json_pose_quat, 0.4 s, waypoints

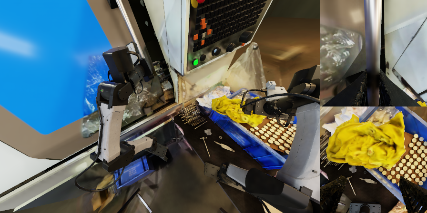R 277 -270 307, 44 3 -90, 3 -100 -1, 94. L 278 261 527, 97 19 -17, 23 -94 26, 20. Camera -81 -3 733, 50 36 -79, 36 -91 -18
{"right": {"position": [0.277, -0.270, 0.307], "rotation": [0.010, -0.974, -0.014, -0.227], "gripper": 0.094}, "left": {"position": [0.278, 0.261, 0.527], "rotation": [0.023, 0.746, 0.177, 0.642], "gripper": 0.020}}

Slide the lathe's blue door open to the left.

{"left": {"position": [0.256, 0.281, 0.521], "rotation": [0.016, 0.752, 0.179, 0.634], "gripper": 0.014}}
